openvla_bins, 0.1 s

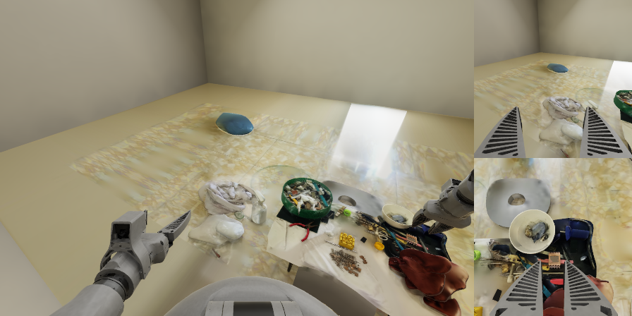R 696 259 716, 19 63 75, 83 31 -47, 40. L -204 165 560, 3 -23 97, 100 0 -3, 119. Base. Camera 737, -2 -83 -56

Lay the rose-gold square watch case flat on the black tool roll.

128 128 127 128 128 128 87 128 128 128 128 128 128 253 128 128 128
